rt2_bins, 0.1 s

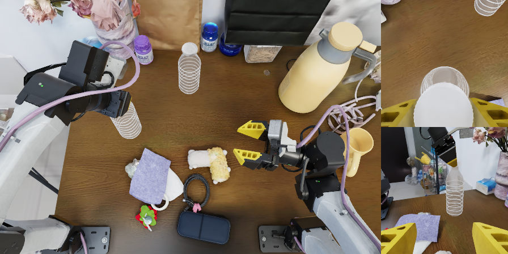R 216 -132 228, 26 97 0, 97 -26 -2, 50. L 331 177 225, 45 -16 -88, -34 -94 -1, 42. Camera 1 1 852, 37 -2 -93, -1 -100 2

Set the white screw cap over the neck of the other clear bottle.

0 128 128 128 128 128 128 120 128 128 126 128 128 128 153
